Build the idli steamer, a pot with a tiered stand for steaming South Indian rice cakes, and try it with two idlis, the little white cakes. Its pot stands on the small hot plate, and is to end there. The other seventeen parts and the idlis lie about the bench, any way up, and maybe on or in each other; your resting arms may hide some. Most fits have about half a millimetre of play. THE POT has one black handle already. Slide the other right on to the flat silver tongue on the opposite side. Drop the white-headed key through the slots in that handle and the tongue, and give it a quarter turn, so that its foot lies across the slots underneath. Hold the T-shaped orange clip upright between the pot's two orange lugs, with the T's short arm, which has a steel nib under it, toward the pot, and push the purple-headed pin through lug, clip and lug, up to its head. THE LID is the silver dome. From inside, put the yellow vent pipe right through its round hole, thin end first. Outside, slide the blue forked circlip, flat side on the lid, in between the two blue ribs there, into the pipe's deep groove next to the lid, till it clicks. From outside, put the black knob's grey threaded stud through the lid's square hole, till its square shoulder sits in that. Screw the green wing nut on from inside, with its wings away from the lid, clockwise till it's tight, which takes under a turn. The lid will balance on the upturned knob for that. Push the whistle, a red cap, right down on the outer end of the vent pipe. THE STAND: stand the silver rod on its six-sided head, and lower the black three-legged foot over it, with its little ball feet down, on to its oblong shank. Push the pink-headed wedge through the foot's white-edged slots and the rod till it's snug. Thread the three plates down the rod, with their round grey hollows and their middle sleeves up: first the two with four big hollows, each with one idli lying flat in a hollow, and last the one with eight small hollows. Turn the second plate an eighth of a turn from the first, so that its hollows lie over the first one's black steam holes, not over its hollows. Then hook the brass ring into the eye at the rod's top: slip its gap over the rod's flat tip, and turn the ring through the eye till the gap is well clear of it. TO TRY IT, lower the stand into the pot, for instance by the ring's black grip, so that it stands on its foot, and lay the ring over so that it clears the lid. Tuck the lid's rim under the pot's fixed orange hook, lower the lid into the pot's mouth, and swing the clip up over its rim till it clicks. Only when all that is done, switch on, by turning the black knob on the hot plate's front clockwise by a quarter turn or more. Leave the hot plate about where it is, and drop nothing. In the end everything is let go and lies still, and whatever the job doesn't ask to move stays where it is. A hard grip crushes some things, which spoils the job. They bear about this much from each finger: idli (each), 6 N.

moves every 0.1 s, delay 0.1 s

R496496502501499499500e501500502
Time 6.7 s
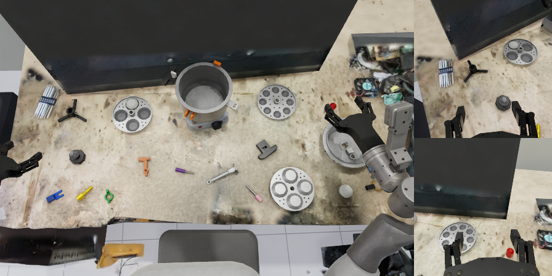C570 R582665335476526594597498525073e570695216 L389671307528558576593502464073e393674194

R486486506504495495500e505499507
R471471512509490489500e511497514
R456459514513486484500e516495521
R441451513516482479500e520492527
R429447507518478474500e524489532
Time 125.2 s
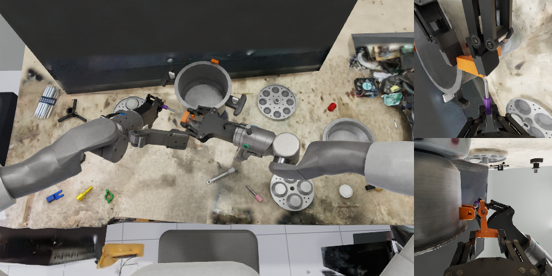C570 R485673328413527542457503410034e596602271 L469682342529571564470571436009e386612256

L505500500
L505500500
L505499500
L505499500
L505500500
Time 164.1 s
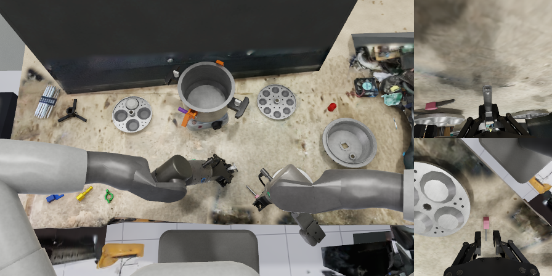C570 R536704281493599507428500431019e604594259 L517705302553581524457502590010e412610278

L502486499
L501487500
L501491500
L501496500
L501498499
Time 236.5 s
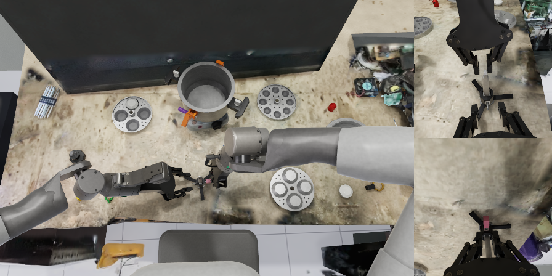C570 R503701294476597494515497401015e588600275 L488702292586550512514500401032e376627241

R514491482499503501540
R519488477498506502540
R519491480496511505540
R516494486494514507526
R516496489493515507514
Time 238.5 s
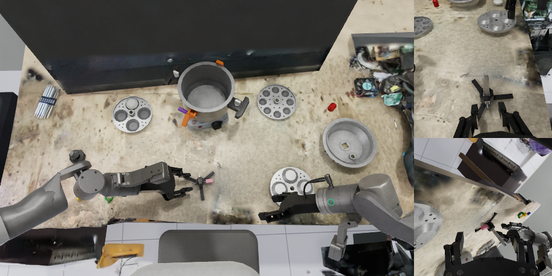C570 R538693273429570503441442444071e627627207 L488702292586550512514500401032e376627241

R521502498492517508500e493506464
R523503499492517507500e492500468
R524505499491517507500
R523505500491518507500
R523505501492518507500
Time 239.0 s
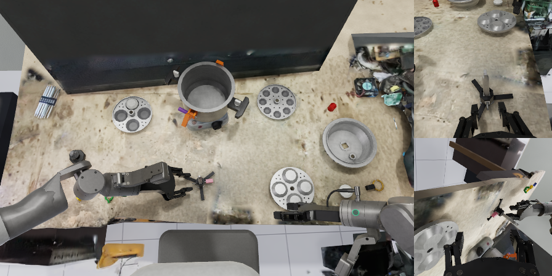C570 R548693272422560516438427472071e624629190 L488702292586550512514500401032e376627241

R523505501492517507500e493489480
R522506501491517507500e495483486
R522508500490517506500
R522508501491517506500
R521507502492517506500
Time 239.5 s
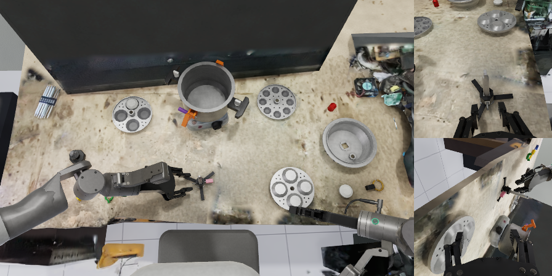C570 R556694273421552531445416500071e620626182 L488702292586550512514500401032e376627241

R521508503491517506500e497482495
R520508503491517507500e500479500
R519512503493511504500
R518512506496507502500
R515509508497505501500
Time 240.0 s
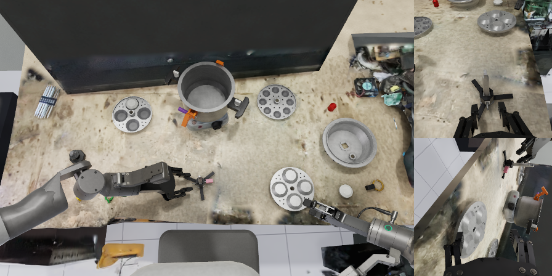C570 R565696275424548544457412521071e619621180 L488702292586550512514500401032e376627241

R512508506497504501500e506491513
R509507504e506489513
R508507502
R508506504
R507505505
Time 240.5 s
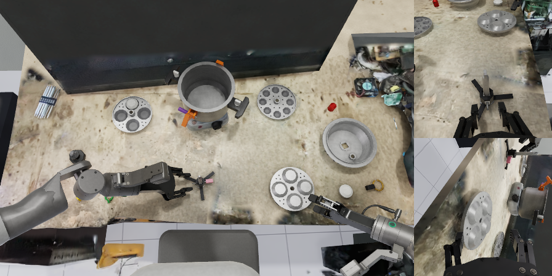C570 R568698278425548545459412525071e621618184 L488702292586550512514500401032e376627241

R506505504
R506505504e504495510
R506505504e504494510
R505505501
R504504500
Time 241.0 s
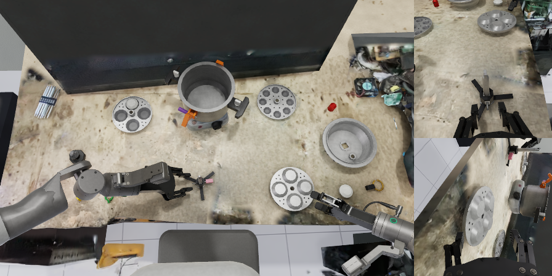C570 R569699279425548545459412525071e623618187 L488702292586550512514500401032e376627241

R503503501
R503503501
R503503500
R503503500
R502502500
hold
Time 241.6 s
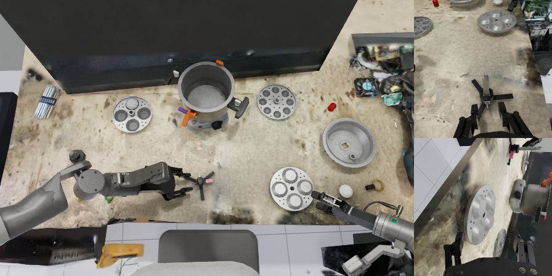C570 R570699280425548545459412525071e623618188 L488702292586550512514500401032e376627241

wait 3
R500501500
R499502501
R497505502
R496506502
R495505502500501501500
R495504503
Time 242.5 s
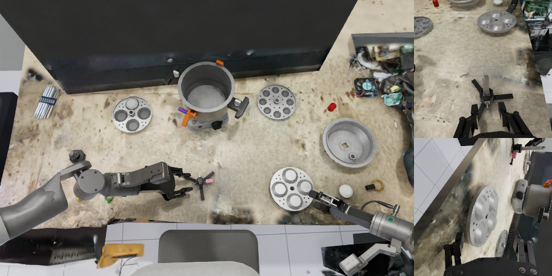C570 R569702280426548546459413525071e624618190 L488702292586550512514500401032e376627241

R494502503e503496508
R493501503e502496508
R493499502
R492498502
R492498502
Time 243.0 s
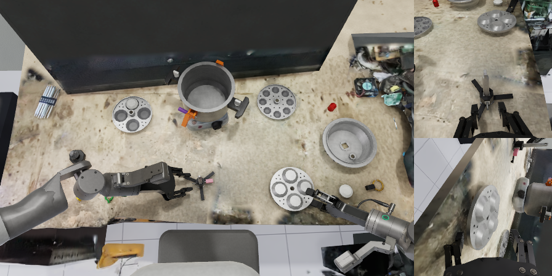C570 R567703282426549547459413526071e624617192 L488702292586550512514500401032e376627241

R492498501
R493498501
R494498501
R495498500
R496498500
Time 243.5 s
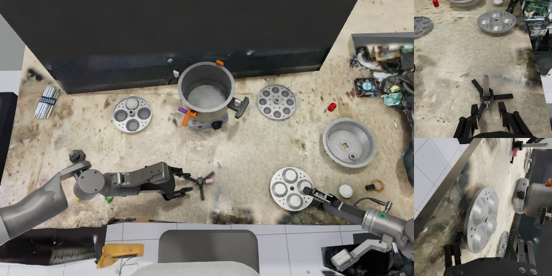C570 R566703283426549546459413526071e625618193 L488702292586550512514500401032e376627241

R496498500
R496498499
R496498499
R498498500
hold
hold
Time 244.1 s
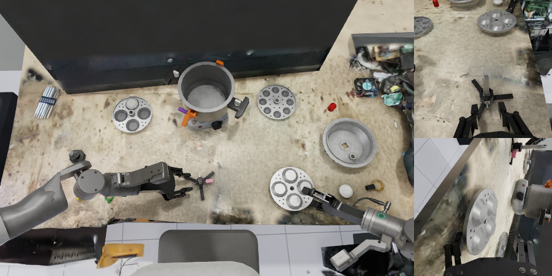C570 R565703283426548546459412526072e625618193 L488702292586550512514500401032e376627241

R499499500500500500460
R499499500500500500460
R500499500500500500460
R501500500500500500460
R501500500500500500471
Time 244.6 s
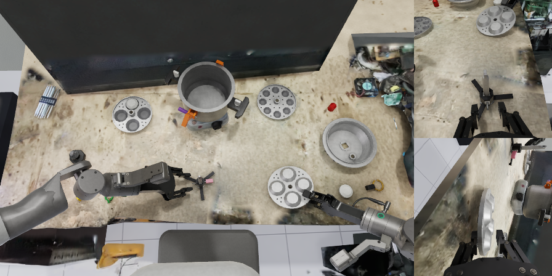C570 R565702283425548546459412525012e625618193 L488702292586550512514500401032e376627241

R501500500500500500488
R501501500500500499492
R501501500500500499492
R501501500500500500492
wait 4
R500499500
R500497500
R500491500
R500486500
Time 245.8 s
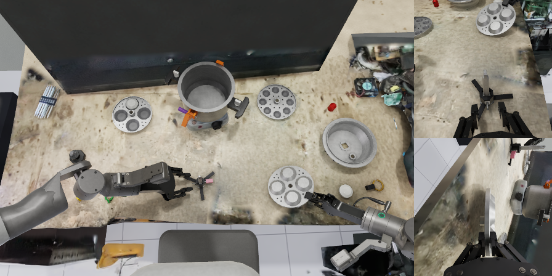C570 R566701282426549546459413526008e624617192 L488702292586550512514500401032e376627241

R496479502
R494475503
R492473503
R491472504
R493479503
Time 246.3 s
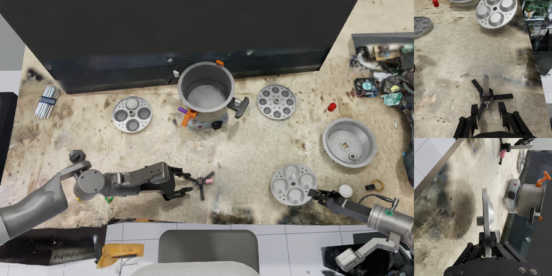C570 R564691283426549546459413526007e622616187 L488702292586550512514500401032e376627241

R494485502
R496491501e499494500
R496494500e500494501
R496497499
R495497499
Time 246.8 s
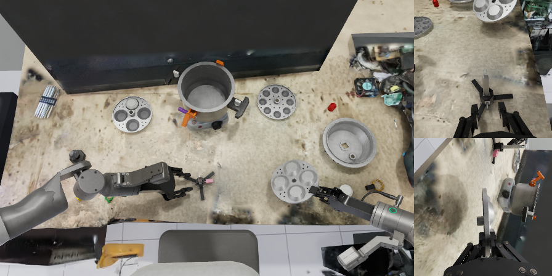C570 R564688284426549546458413526007e622614186 L488702292586550512514500401032e376627241

R496497500
R496497500
R497497500
R498498500
hold
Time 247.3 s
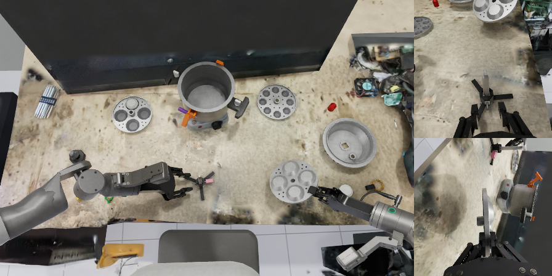C570 R563687284425548546459412525007e622614186 L488702292586550512514500401032e376627241

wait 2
R500494500
R500489500
R501475500
R501464500
R501455501
